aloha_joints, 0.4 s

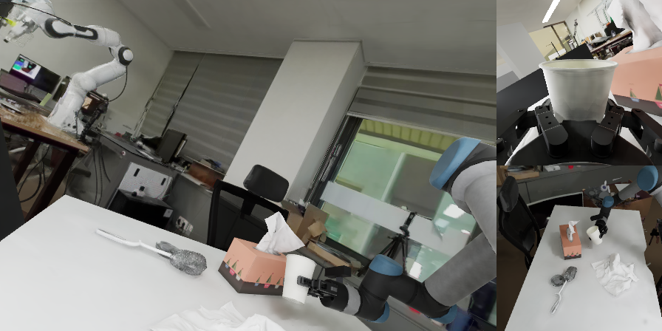R joints -216 -36 85 -59 -27 -141, 621 -10 115, 16 98 -8, 85 -18 -49, 70. Camera 54 472 300, 94 -34 7, -33 -83 45
[-3.764, -0.630, 1.475, -1.021, -0.470, -2.468, 0.82]

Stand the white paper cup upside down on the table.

[-3.864, -0.608, 1.344, -0.868, -0.626, -1.484, 0.82]
